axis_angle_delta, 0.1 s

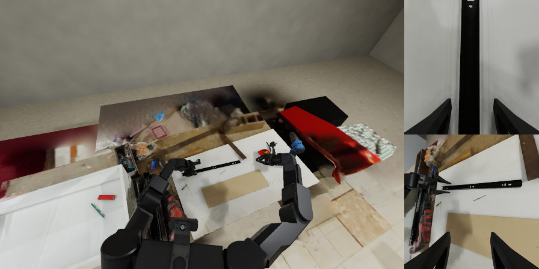R 569 -383 253, 28 76 -59, 39 -65 -65, 44. L 576 20 41, 21 -50 -84, -94 -33 -3, 45. Camera -57 -63 1210, 64 4 -77, 7 -100 1

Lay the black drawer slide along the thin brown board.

right position: 0.0 0.0 0.0; gripper: 4.4
left position: 0.2 0.1 -0.6; rotation: 0.99 -0.09 0.07 1.0; gripper: 4.5
